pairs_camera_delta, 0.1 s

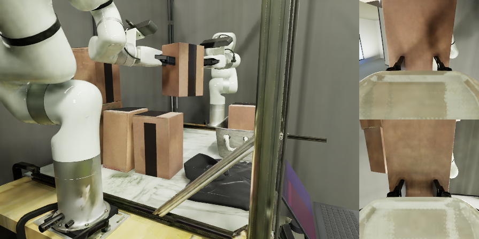R 73 -253 979, -74 21 -64, 67 14 -73, 50. L -44 -232 879, 75 -4 66, -66 -13 74, 51. Camera 330, 0 -98 -19

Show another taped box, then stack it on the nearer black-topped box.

R: position x=-7 y=-8 z=-7 rotation rx=-1.8 ry=-1.0 rz=+2.1 grip=-1 | L: position x=-2 y=-7 z=-8 rotation rx=+2.3 ry=-0.5 rz=-2.6 grip=-1
